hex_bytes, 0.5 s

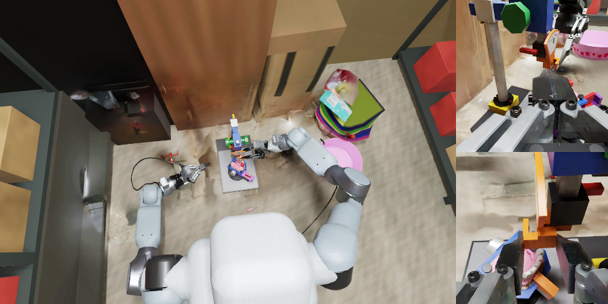R 49 1306 449, -85 52 -9, -12 -3 99, 28. L -109 1241 385, 84 13 53, 53 1 -84, 0. Camera 1493, -1 94 34, 100 1 0

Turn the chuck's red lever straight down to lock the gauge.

800800800800800800DC37E0732B796CA7EC834FFF
